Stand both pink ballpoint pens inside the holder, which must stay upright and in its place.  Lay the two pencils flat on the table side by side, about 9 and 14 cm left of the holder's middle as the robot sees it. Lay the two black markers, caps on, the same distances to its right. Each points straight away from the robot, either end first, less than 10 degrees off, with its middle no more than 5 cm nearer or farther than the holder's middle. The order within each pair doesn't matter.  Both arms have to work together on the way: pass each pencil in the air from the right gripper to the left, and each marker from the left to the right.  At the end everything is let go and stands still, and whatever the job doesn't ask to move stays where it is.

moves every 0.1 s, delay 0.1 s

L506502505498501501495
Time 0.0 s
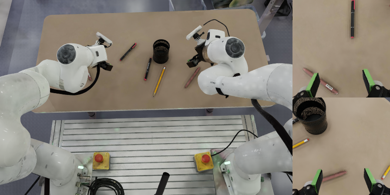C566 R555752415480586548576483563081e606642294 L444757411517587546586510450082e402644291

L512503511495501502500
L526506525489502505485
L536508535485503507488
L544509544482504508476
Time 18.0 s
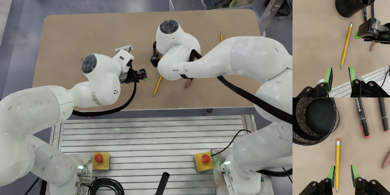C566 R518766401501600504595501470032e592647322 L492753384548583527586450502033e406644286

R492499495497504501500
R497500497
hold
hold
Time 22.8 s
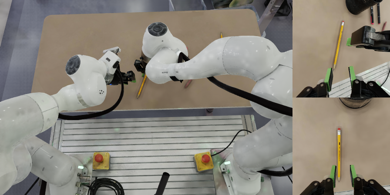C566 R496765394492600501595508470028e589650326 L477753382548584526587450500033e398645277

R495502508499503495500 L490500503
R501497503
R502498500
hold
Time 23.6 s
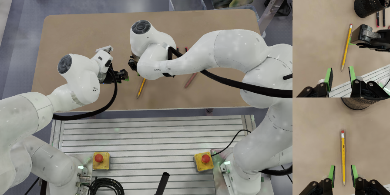C566 R493766397500600500594500467032e585655335 L472753384548584527587450501033e397645276

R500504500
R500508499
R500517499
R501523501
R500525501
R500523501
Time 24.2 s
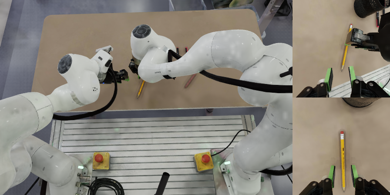C566 R494773396500600499594500467032e584656337 L472753384548584527586450501033e397645276

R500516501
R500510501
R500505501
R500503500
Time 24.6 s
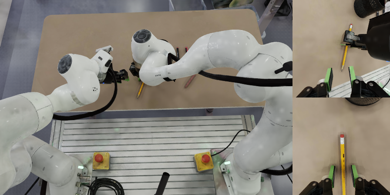C566 R494779396499600500594500467032e583658339 L472753384548584527586450501033e397645276

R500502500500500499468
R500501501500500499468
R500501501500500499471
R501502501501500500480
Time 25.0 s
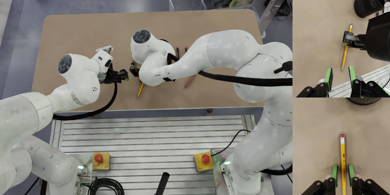C566 R494779396500600499594500467016e583658339 L472753384548584527586450501033e397645276

R501496500501499500488
R501489500500500500494
R504475498501498503494 L509499497
R508465496501497506494 L518498493500501500500
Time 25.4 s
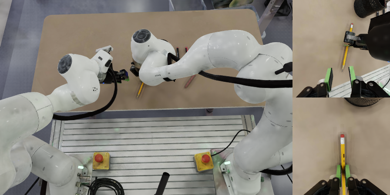C566 R494777397499600500594501467005e584657337 L472753384548584527586450501033e397645276

R521464490504493515494 L538495486500503500500
R525470486504490521494 L551493482500505500500e515498508
R524484490504494515494 L535496489e513498505
R515487489502494512494 L533496490500502500500
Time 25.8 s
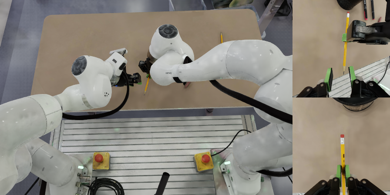C566 R502764394479598504595522477005e591647319 L488751378550583524586450497033e400645277

R507489492502494512494 L516499495
R521489493504493515494 L538495486500503500500
R517489491504494513494 L520498495
R511489492503495512494 L521498494
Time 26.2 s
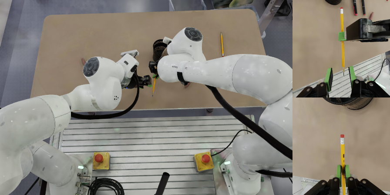C566 R508759391461592504591539486005e592644305 L500749374550583522586449494033e404645279

R510491494503495510494 L514499496501501500500
R506495496501497506494 L512499496
R502497497 L506500500
R497498498 L498502503
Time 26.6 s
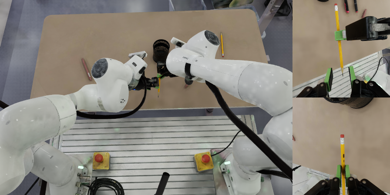C566 R512757390450587504586550492005e593643298 L505748372551583522586449493033e406644281

R498499500
hold
hold
hold
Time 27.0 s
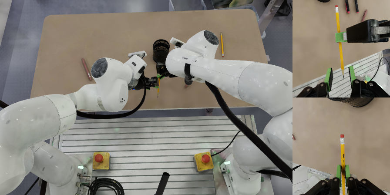C566 R511756389451587504586550492005e593643298 L505748373551583522586449493033e406644281

hold
hold
hold
L503503501
L505506501
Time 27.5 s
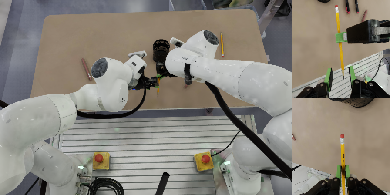C566 R511756389451587504586550492005e593643298 L505749373551583522586450493033e406644282

L510513503
L513516504
L514517504
L512515504
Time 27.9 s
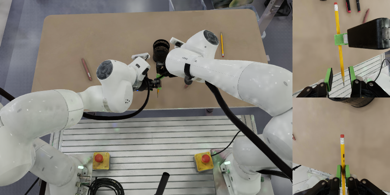C566 R511756389451587504586550492005e593643298 L509754374550584522586450493033e410644288

L508508502
L505504501
L502499500500500500468
L501499500500500500468
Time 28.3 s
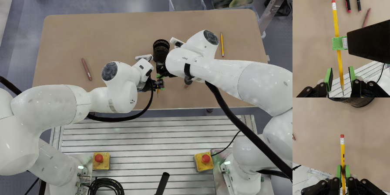C566 R511756389451587504586550492006e593643298 L511758375551583522586450492031e413644293

L501500500500500500472
L501500500499500500481
R500500500500500500526 L501500501499500500491
R500500500500500501526 L501499500500500500494
